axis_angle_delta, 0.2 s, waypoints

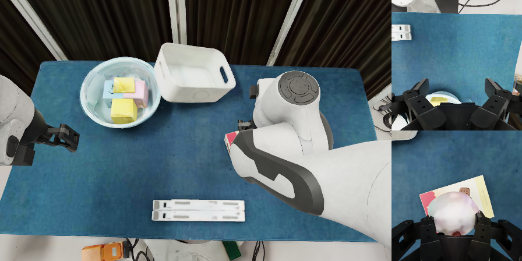R 499 -146 131, 15 0 -99, 9 -100 1, 47. L 352 329 293, 0 0 -100, -8 100 0, 85. Camera 186 7 859, 38 3 -92, 9 -100 1

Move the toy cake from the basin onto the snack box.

right position: -1.1 -0.9 -3.3; rotation: 0.65 0.75 0.04 0.8; gripper: 0.7
left position: 0.0 0.0 0.0
